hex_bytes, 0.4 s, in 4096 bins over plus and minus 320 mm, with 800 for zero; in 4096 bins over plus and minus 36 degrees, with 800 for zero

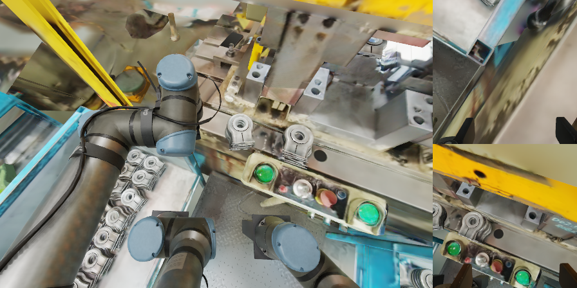R 453 42 65, 1 88 47, 100 0 -2, 87. L -94 519 318, -6 97 22, -21 -23 95, 83. Camera 1055, -2 91 41, 100 2 0

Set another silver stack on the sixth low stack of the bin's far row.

80080080080080080000759273375B7AD7BB8E00F8
